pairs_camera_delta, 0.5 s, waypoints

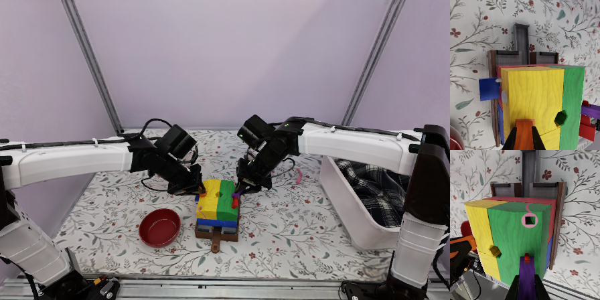R 44 119 629, -45 66 60, 89 41 22, 15. L -75 123 649, 48 51 71, 87 -31 -37, 15. Camera 649, -1 -77 -64

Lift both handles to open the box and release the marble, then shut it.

R: position x=+7 y=-14 z=-11 rotation rx=+0.2 ry=-0.7 rz=+0.8 grip=-15 | L: position x=-6 y=-16 z=-9 rotation rx=+1.0 ry=-0.1 rz=+0.0 grip=-15
